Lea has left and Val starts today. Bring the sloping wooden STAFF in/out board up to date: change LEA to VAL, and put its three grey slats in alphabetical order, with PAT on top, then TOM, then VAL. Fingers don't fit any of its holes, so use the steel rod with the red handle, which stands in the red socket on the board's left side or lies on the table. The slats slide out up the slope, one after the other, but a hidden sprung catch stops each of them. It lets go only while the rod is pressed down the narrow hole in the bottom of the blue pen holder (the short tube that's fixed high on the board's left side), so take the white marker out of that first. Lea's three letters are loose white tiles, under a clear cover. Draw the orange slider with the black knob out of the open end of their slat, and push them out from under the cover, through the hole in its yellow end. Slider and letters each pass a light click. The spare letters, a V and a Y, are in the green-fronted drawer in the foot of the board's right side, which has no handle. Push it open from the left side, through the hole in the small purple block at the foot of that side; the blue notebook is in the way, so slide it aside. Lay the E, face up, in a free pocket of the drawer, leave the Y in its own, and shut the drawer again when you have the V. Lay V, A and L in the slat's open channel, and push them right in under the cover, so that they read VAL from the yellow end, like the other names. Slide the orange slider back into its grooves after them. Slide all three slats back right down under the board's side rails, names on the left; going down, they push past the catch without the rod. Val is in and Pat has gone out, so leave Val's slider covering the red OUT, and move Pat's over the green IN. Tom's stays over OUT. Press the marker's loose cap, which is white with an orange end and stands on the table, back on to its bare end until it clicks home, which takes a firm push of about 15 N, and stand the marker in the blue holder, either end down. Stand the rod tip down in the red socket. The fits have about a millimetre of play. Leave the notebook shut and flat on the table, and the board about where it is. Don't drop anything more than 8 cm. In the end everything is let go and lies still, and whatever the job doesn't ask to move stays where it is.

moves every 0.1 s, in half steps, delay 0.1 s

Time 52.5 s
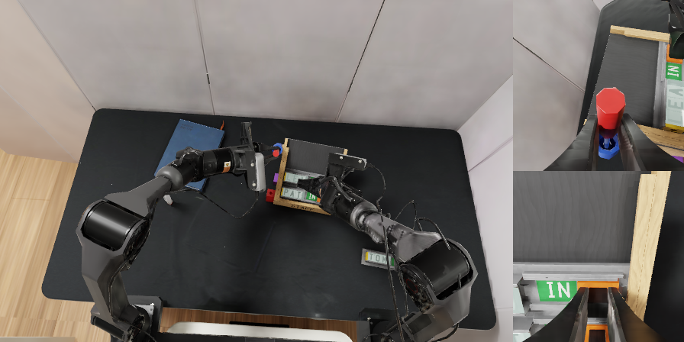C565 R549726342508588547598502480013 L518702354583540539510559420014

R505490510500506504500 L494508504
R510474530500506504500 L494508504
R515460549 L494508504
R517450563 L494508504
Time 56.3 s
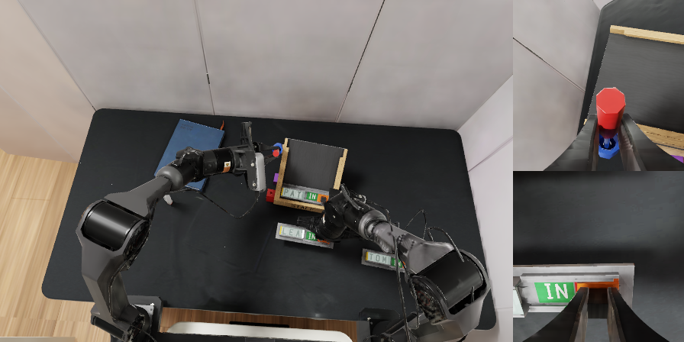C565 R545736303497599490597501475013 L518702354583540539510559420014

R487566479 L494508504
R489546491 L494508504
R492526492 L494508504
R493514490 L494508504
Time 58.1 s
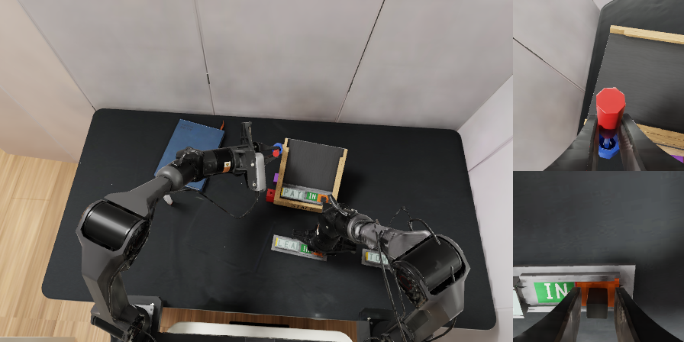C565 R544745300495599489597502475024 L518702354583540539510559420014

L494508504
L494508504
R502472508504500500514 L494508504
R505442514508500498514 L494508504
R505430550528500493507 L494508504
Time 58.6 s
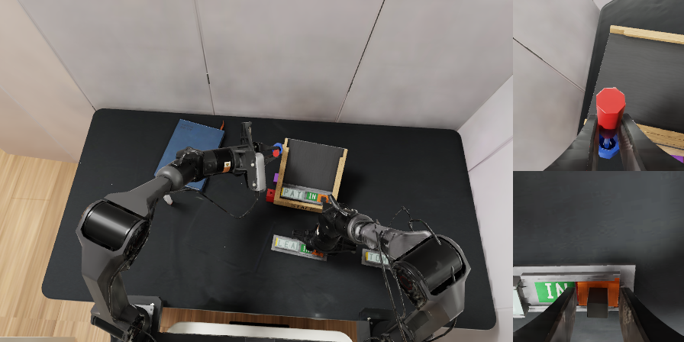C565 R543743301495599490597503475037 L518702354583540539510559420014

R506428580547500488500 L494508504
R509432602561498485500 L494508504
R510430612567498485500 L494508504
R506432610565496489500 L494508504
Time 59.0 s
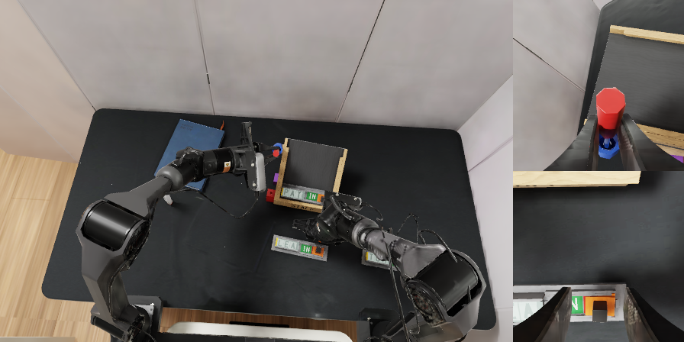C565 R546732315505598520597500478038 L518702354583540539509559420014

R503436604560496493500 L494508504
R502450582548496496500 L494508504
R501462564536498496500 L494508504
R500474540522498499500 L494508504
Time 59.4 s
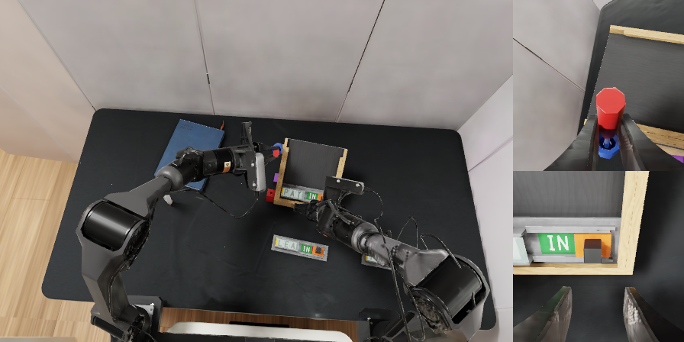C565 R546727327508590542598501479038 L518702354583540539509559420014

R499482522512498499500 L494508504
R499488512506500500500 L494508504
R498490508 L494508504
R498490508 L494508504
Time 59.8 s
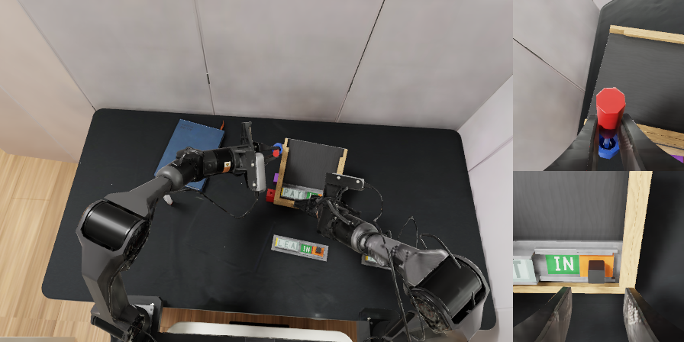C565 R546726328508589545598501480038 L518702354583540539509559420014

R498490508 L494508504
R498492508 L494508504
R498492506 L494508504
R498494504 L494508504
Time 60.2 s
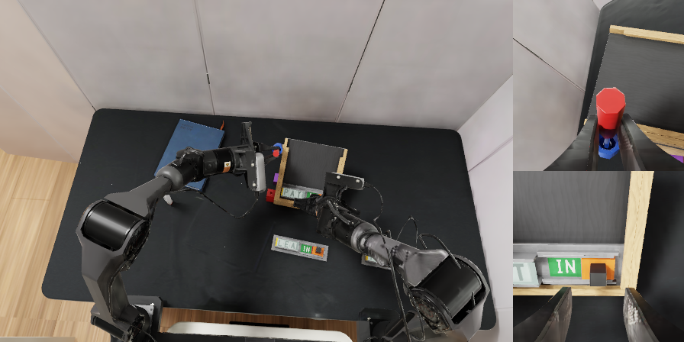C565 R546725329508588546598502480038 L518702354583540539509559420014

L494508504
L494508504
L494508504
L494508504
R507514510500500500485 L494508504
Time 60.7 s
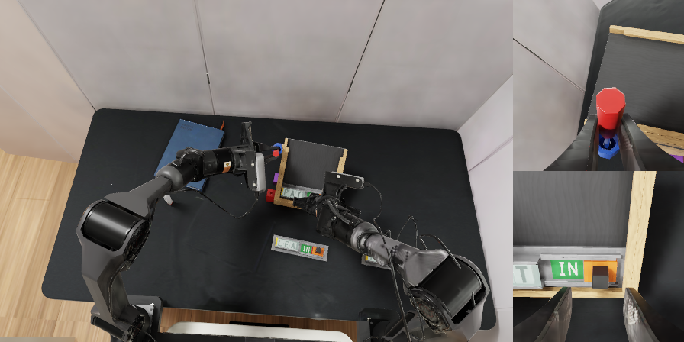C565 R546725329508588546598502480038 L518702354583540539509559420014

R511528519500500500485 L494508504
R511538525500500500492 L494508504
R509546526 L494508504
R507534516 L494508504
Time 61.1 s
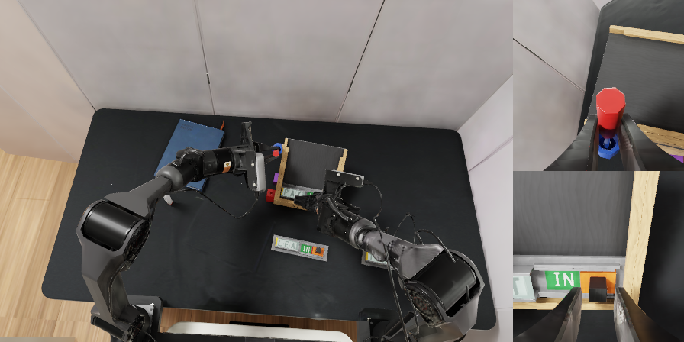C565 R547729333508588547598501480023 L518702354583540539509559420014

R504520508 L494508504
R502510504 L494508504
R502508502 L494508504
R504510500 L494508504
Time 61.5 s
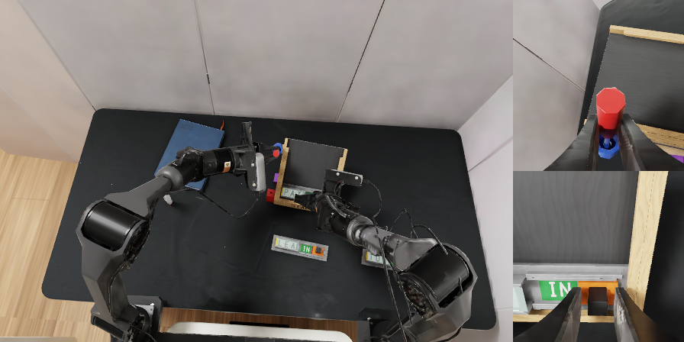C565 R547730334508588547598502480023 L518702354583540539509559420014

R504510500 L494508504
R502508500 L494508504
R502506498 L492508504
L494508504
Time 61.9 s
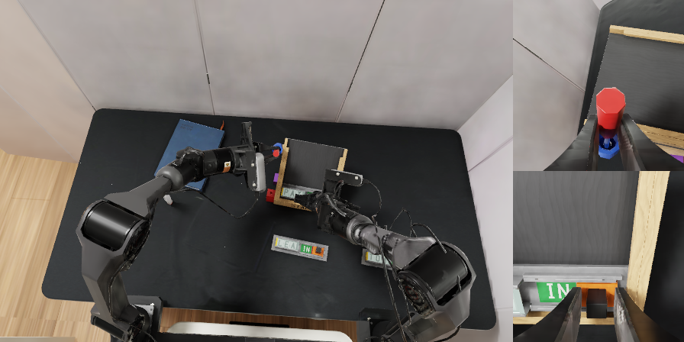C565 R548731334508588547598501480023 L518702354583540539509559420014

L494508504
L494508504
R502500500500500500495 L494508504
R502500500500500500495 L494508504
R502500498500500500495 L492508504
R500500498500500500495 L494508504
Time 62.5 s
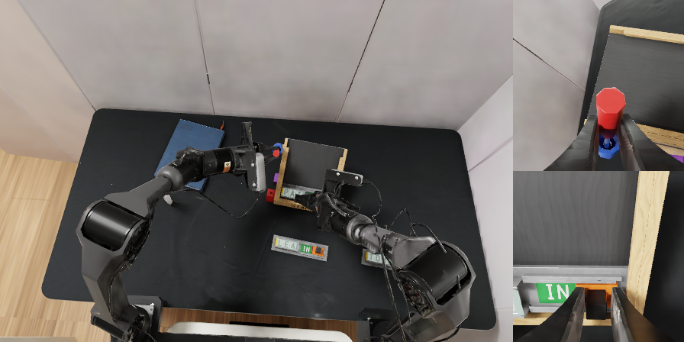C565 R548731334508588547598502480018 L518702354583540539509559420014

R500500498500500500495 L494508504
R500500498500500500495 L492508504
R500500498500500498495 L494508504
R500500498500500498495 L494508504
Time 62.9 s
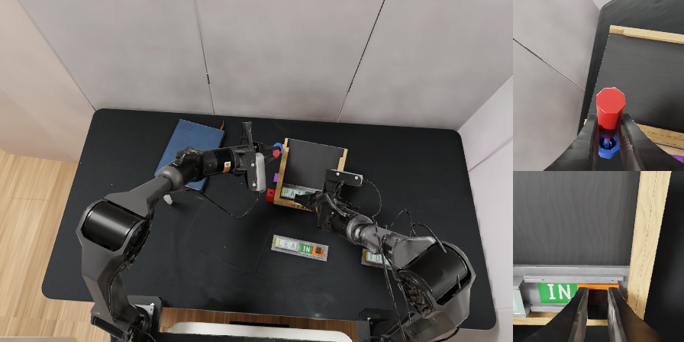C565 R547731334508588547598502480014 L518702354583540539509559420014

R502500500500500500495 L494508504
R504496506500504502509 L494508504
R505490510500508504500 L494508504
R508476530500506504500 L494508504
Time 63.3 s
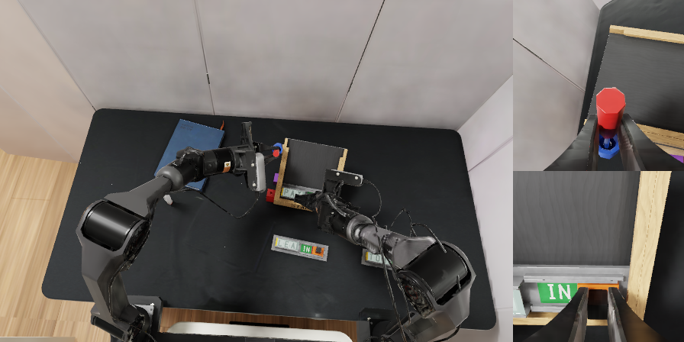C565 R547731334508588547598502480014 L518702354583540539509559420014

R512462547500506502500 L494508504
R517450563 L494508504
R519448567 L494508504
R519450563 L494508504
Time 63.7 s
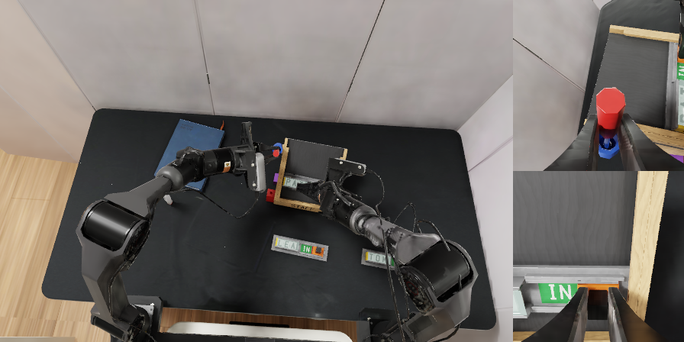C565 R549725343507588547598504478014 L518702354583540539509560420014

R517452559 L494508504
R517452559 L494508502
R517452559500502502500 L494508502
R519452559 L494508504
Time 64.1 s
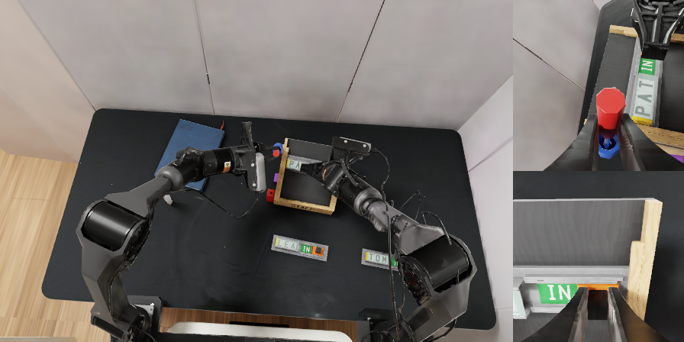C565 R552717354507588547598504478014 L518702354583540539509560420014

R519452559 L494508504
R519450559 L494508504
R519450559 L494508502
R516464541 L494508502
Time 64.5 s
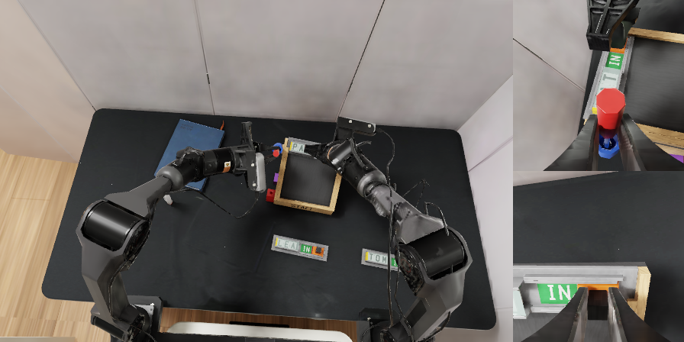C565 R554710363507588547597504478014 L518702354583540539509560420014

R511480519 L494506502
R506490506 L494506502
R506494504 L494506502
R506494504 L494506502
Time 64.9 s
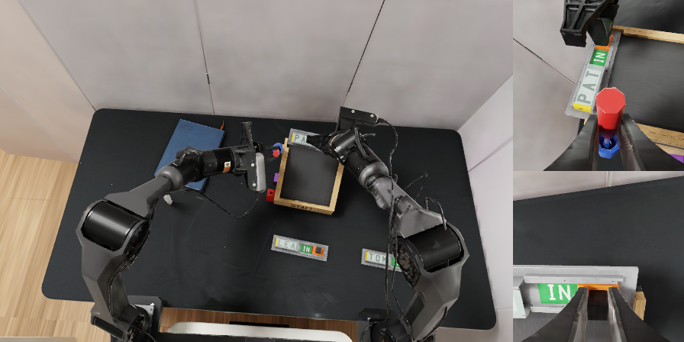C565 R554710364507588547597504478014 L518702354583540539509560420014

R506492504 L494506502
R506494504 L494506502
R506494504 L494508502
R506494502 L494508502
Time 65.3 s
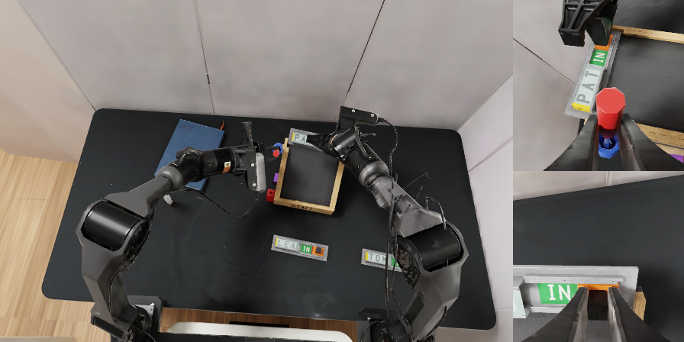C565 R554709365507588546597504477014 L518702354583540539509560420014

R504496502 L494506502
R504496502 L494506502
R504496502 L494508502
R504498500 L494508502
L494506502
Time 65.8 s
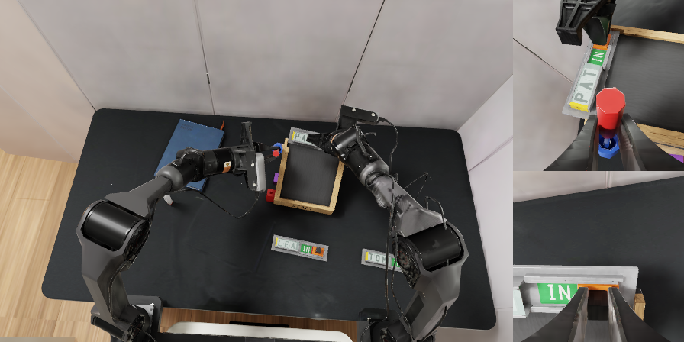C565 R554709365507588546597504477014 L518702354583540539509560420014

L494506502
R497478484500500498490 L496500496498500498490
R492458468 L497492488
R525462443494498500490 L499486484496502496490
R560474419488498501490 L501480478496504496490
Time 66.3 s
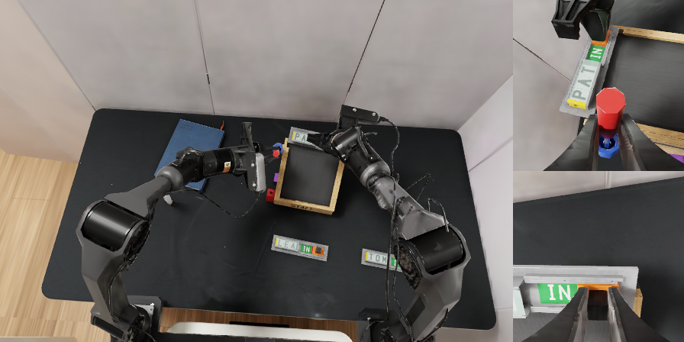C565 R556705361508589546597503477014 L518702354583540539509559420014

R583512404476498503490 L499470474
R585542397470498508490 L498460466
R585556391466496508490 L498456462
R582558390466496508490 L500450458
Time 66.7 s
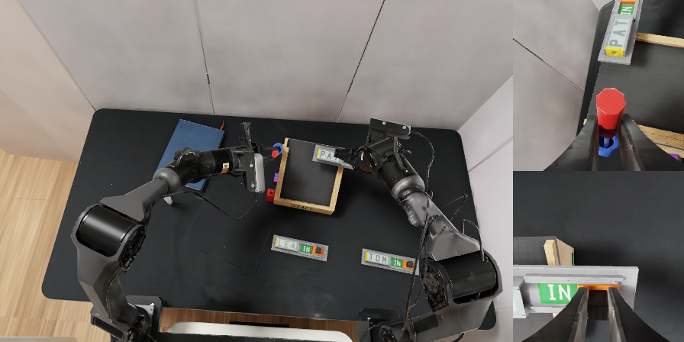C565 R574708345508595531597499476014 L516700352581542540510558419014

R576556388466496508490 L504444454500506494490
R572558386468496510490 L506442454500506494490
R558572385467496512490 L508442454500506494490
R546584385465494514490 L508440452500506494490
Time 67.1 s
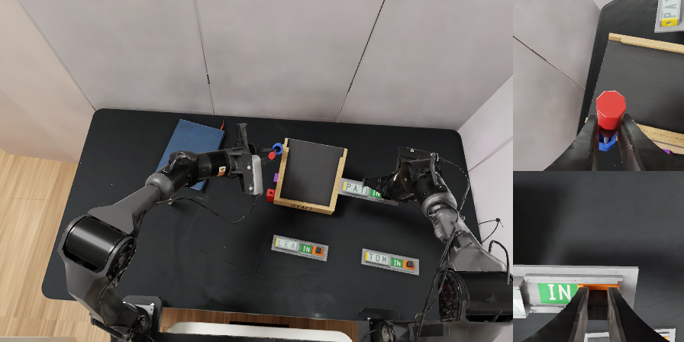C565 R592719323505599509597497477014 L514694348580543542511558419014

R521604399463494516490 L507434444500506492490
R502618414463494518490 L507424434497506490490
R487618449475496515490 L498470416479498483490
R483612477487498511490 L487518405461486476490
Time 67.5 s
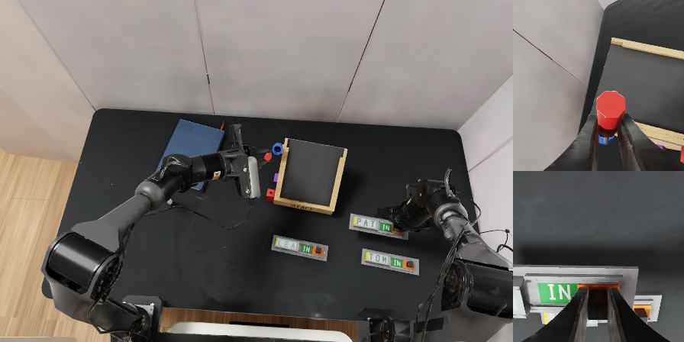C565 R595734309498599489598500480014 L511688343579543544515556418014

R484580499498500506490 L479558399447478473490
R484552505 L477566401442472469490
R486528505 L477560401444468467490
R486518503 L477554403446468467490
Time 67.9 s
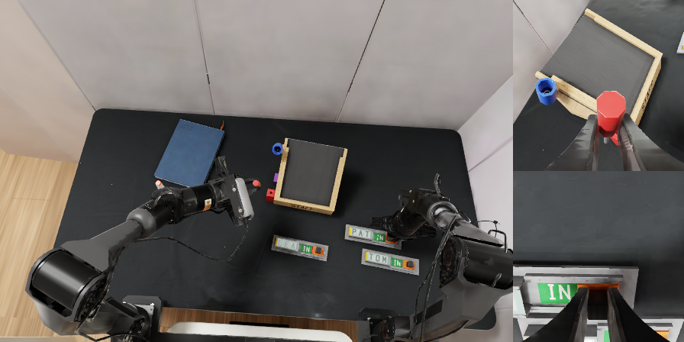C565 R595744309497599488598501480014 L503705328574551543537523410014

R484514501 L482542415454470468490
R484512499 L486532427460472470490
R484510499 L499510444474480471490
R484510499 L508492460485486473490
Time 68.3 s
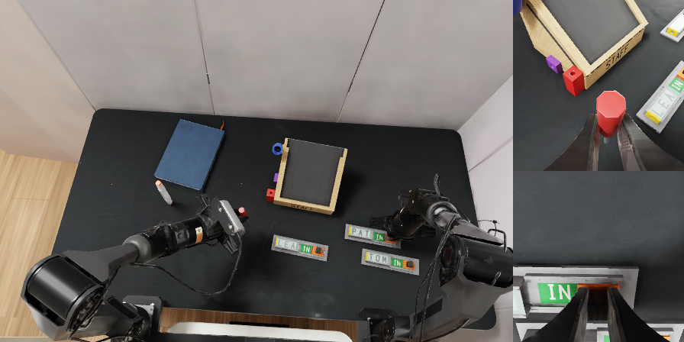C565 R595744309497599488598501480014 L495720315568560543557494418014

R486508499 L517472479497496476490
R490506501 L524464491505502480490
R494504500 L528458495509506482490
L528458497509506482490
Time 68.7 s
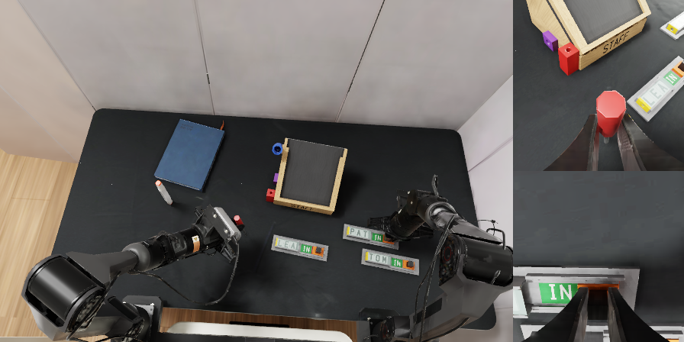C565 R594745309496599489598502479014 L494721313567560543560489421014

L528458497509506482490
L528458495509506482490
L524464497509506484490
L516474497505504490490
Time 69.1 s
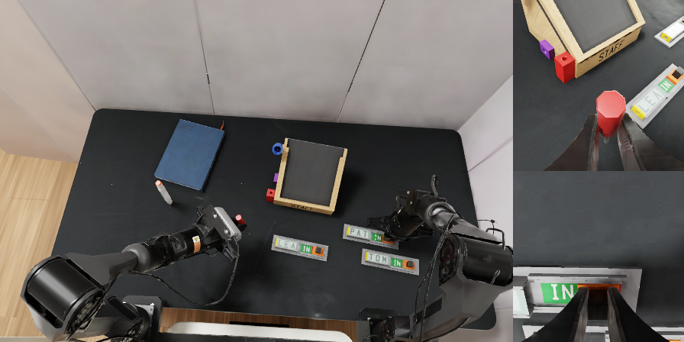C565 R594745309495599489598502479014 L496718313571555543558488420014

L510484499504502494490
L504494500
hold
hold
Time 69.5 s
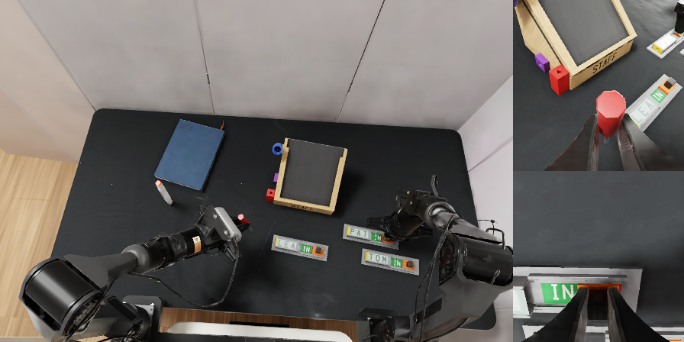C565 R594745309495599489598502479014 L498716313573552544557488419014

hold
hold
R500500500500500500514
R500500500500500500512
R500500500500500500508
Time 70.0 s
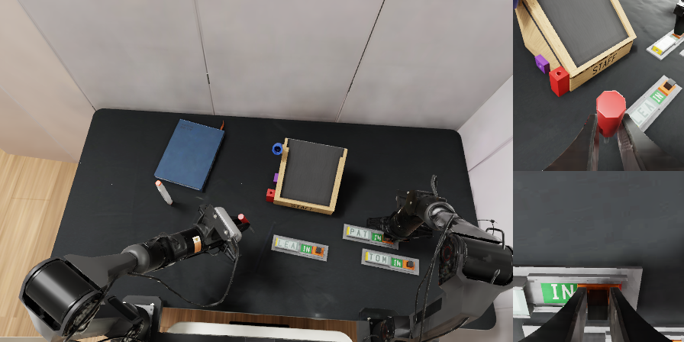C565 R594746309495599488598502479024 L498716313573552544557488419014

R500496502
R500496502
hold
R492466502500500500514
R482436505500500500514
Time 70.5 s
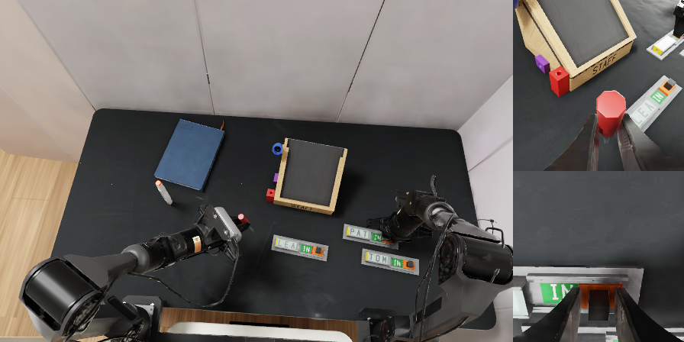C565 R593745309495599489598502480031 L498716313573552544557488419014

R438432499498502500507
R397442491
R367460481
R358472473
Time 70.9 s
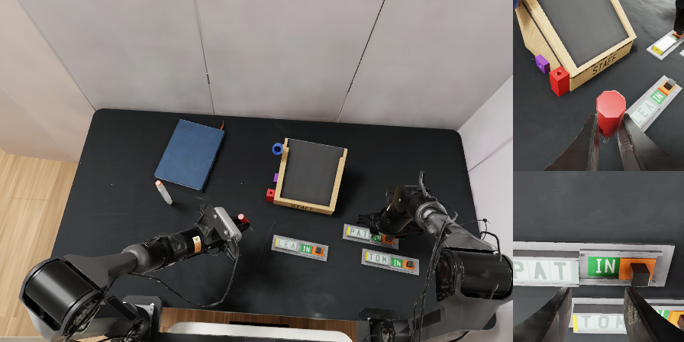C565 R579736309496599489598502481038 L498716313573552544557488419014

R358486465500506502500
R360494463500508502500
R374500466500508502500
R387504476502506504500
